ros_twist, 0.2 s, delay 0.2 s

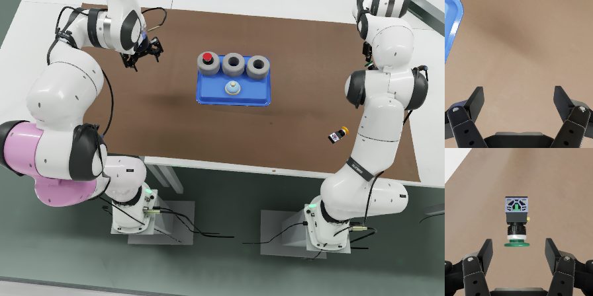R 670 -591 68, -32 -21 -92, -56 83 1, 64. L 435 357 212, 0 0 -100, -55 83 0, 84. Camera -214 19 1117, 35 2 -94, 9 -100 1

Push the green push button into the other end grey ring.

right_twist: {linear: {x: -0.001, y: 0.000, z: -0.076}, angular: {x: 0.00, y: 0.00, z: 0.00}}
right_gripper: {position: 0.064}
left_twist: {linear: {x: 0.000, y: 0.000, z: 0.000}, angular: {x: 0.00, y: 0.00, z: 0.00}}
left_gripper: {position: 0.085}
